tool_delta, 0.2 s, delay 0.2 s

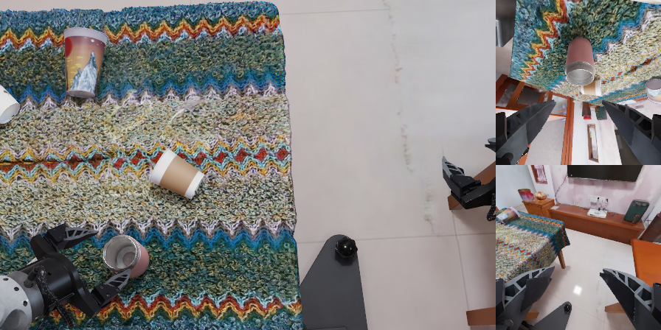R 364 909 285, -33 58 74, 91 0 40, 79. L -222 932 130, 51 71 48, -68 0 73, 78. Camera 1097, 0 96 28, 100 0 0

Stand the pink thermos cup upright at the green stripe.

done
